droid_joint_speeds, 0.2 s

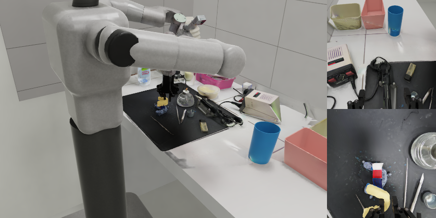R joints 77 17 -93 -102 124 60 -49, 324 68 80, 11 23 -97, 90 -43 0, 13. L joints -89 40 104 -68 -68 0 -60, 504 56 190, 0 -86 -50, -100 -1 1, 69. Camera -266 -888 638, 45 75 -48, 86 -51 0

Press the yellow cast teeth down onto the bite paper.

[-0.05, -0.06, 0.01, 0.10, -0.21, 0.03, 0.14, 1.00, 0.00, 0.00, 0.00, 0.00, 0.00, 0.00, 0.00, 0.00]
